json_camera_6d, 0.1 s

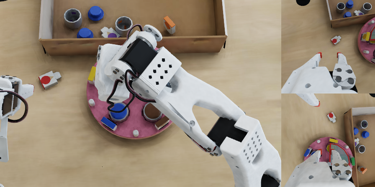R -51 -21 675, -29 17 94, 10 -97 20, 18. L -176 -10 677, 6 -16 99, 99 14 -4, 31. Camera 700, 1 -42 -91
{"right": {"position": [-0.051, -0.021, 0.675], "rotation": [-0.951, -0.151, -0.269, 0.098, -0.975, 0.202], "gripper": 0.018}, "left": {"position": [-0.176, -0.010, 0.677], "rotation": [0.135, -0.977, -0.163, 0.989, 0.143, -0.037], "gripper": 0.031}}

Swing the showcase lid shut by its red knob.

{"right": {"position": [-0.016, -0.052, 0.678], "rotation": [-0.908, -0.369, -0.198, 0.330, -0.922, 0.204], "gripper": 0.017}, "left": {"position": [-0.176, -0.009, 0.678], "rotation": [0.136, -0.977, -0.162, 0.989, 0.144, -0.037], "gripper": 0.031}}
